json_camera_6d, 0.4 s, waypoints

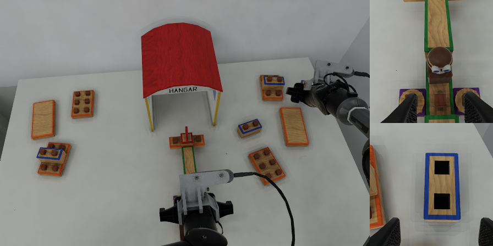R 364 -81 863, 15 -11 98, 97 22 -13, 60. L 19 167 645, -5 -14 99, 99 -9 4, 37. Camera 772, 0 -51 -86
{"right": {"position": [0.364, -0.081, 0.863], "rotation": [0.202, -0.969, -0.144, 0.967, 0.221, -0.127], "gripper": 0.060}, "left": {"position": [0.019, 0.167, 0.645], "rotation": [-0.086, -0.985, -0.146, 0.995, -0.093, 0.041], "gripper": 0.037}}

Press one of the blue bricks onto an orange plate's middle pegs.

{"right": {"position": [0.370, -0.097, 0.860], "rotation": [0.205, -0.963, -0.177, 0.964, 0.230, -0.136], "gripper": 0.062}, "left": {"position": [0.019, 0.167, 0.645], "rotation": [-0.086, -0.985, -0.147, 0.995, -0.093, 0.041], "gripper": 0.038}}
